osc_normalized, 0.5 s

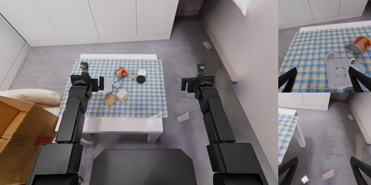R 605 -263 120, 84 -8 -54, 0 -99 14, 99. L 608 269 130, 84 8 -53, 1 -99 -13, 99. Base. Camera 220 25 647, 50 0 -87, 0 -100 0

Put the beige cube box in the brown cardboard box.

[0.000, 0.000, 0.000, 0.000, 0.000, 0.000, -1.00, 0.000, 0.000, 0.000, 0.000, 0.000, 0.000, -0.98, 0.068, 0.051, -0.022]
